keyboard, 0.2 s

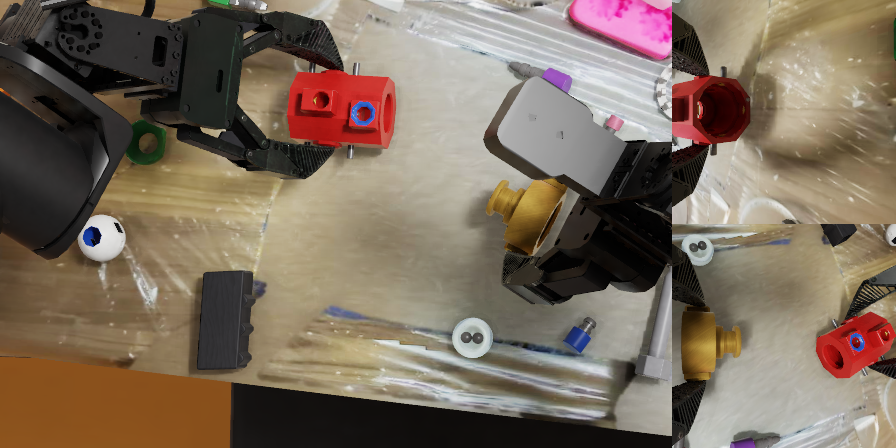R -68 877 80, -49 87 9, 48 18 86, 66. L -221 871 171, 58 81 -7, 12 0 99, 62. Camera 901, -25 96 9, 97 25 0

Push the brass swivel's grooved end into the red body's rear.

R> a5 r20 w10 i1 q3 x41 L> x41
